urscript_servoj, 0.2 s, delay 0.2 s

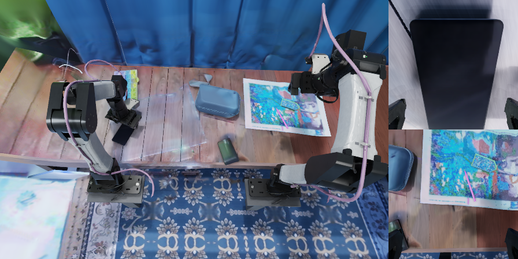R joints -13 74 90 -80 -5 -11, 269 -357 310, 45 -1 -89, -2 -100 0, 90. L joints 1 100 54 -44 0 21, 276 314 28, -1 0 -100, -35 -94 0, 89. Camera -189 20 854, 47 -1 -88, 2 -100 2
servoj([-0.2285, 1.2895, 1.5731, -1.3934, -0.0940, -0.1923]) # right
rq_move(0) # right
servoj([0.0140, 1.7503, 0.9386, -0.7716, -0.0051, 0.3693]) # left
rq_move(2) # left

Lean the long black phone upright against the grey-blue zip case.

servoj([0.0125, 1.7731, 0.8982, -0.7063, -0.0072, 0.3682]) # left
rq_move(0) # left
